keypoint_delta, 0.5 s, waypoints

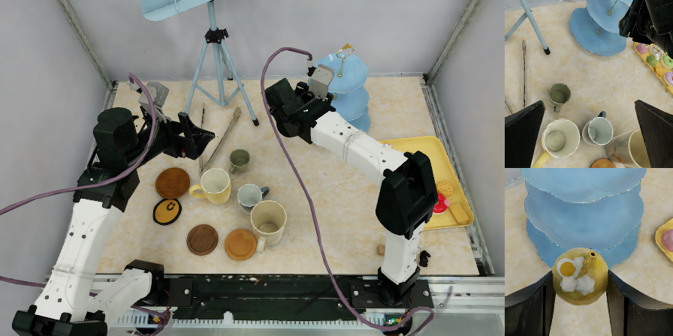R 143 740 597, 49 42 77, 85 -1 -53, 45. L -148 625 452, 63 25 74, 77 -37 -53, 89. Camera 950, -3 87 49, 100 4 0

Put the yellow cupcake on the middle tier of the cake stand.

R501512535507503494498502498 L500500500
